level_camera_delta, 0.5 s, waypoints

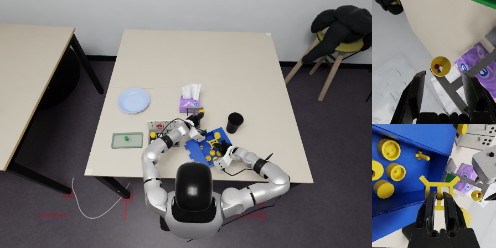R 158 960 410, -54 63 56, -48 -78 40, 10. L 82 940 569, 51 43 74, -61 79 -4, 45. Camera 1077, 1 87 48, 100 -1 0

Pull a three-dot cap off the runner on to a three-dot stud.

R387505450502459471490 L450408418473498488501
